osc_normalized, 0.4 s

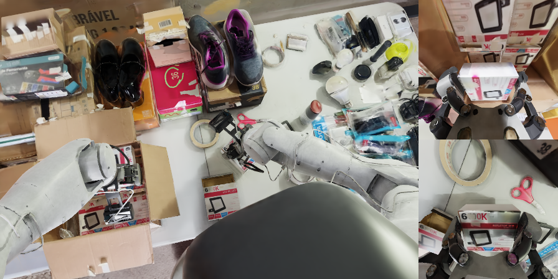R 398 -172 54, 33 11 -94, 34 -94 1, 116. L 418 197 163, 1 0 -100, 24 97 0, 113. Camera 184 26 1061, 25 -12 -96, -42 -91 0

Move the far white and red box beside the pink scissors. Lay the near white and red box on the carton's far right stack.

[-0.003, 0.003, -0.141, 0.000, 0.000, 0.000, -0.86, 0.000, -0.008, -0.305, 0.000, 0.000, 0.000, -0.81]
